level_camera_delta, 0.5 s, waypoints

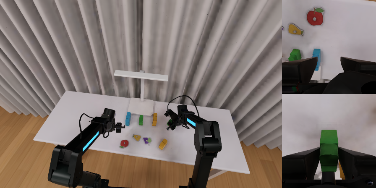R 234 916 489, -20 94 29, -82 0 -57, 29. L -171 824 410, 8 93 36, -100 7 4, 48. Camera 983, 0 76 65, 100 -1 0

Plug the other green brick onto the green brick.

R387416526494552509471 L500500500500500500501
